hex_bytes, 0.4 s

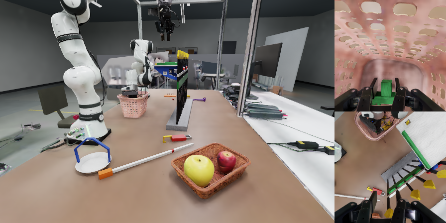R -9 -120 1049, 3 100 4, 74 -5 68, 40. L -278 417 1224, 6 96 -29, -100 6 1, 38. Camera 454, 0 32 95, 100 0 0

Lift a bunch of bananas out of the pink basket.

8008008008008008008B58048027FA7FE8107FCFF4
